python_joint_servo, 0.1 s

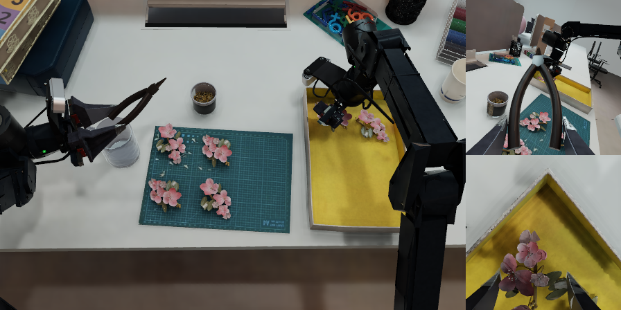R joints 5 134 122 -70 -7 -39, 482 -239 47, 9 13 -99, 71 -70 -2, 59. L joints 8 99 45 55 78 -17, 384 187 188, 35 -94 0, -89 -34 31, 49. Camera -3 -5 851, 43 -2 -90, -1 -100 2
right.servo_j([0.095, 2.333, 2.124, -1.218, -0.114, -0.686])
right.gripper.move(0.059)
left.servo_j([0.141, 1.736, 0.786, 0.964, 1.362, -0.292])
left.gripper.move(0.049)

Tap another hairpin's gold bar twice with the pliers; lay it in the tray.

right.servo_j([0.106, 2.352, 2.127, -1.214, -0.048, -0.638])
right.gripper.move(0.046)
left.servo_j([0.164, 1.738, 0.782, 0.970, 1.389, -0.293])
left.gripper.move(0.030)
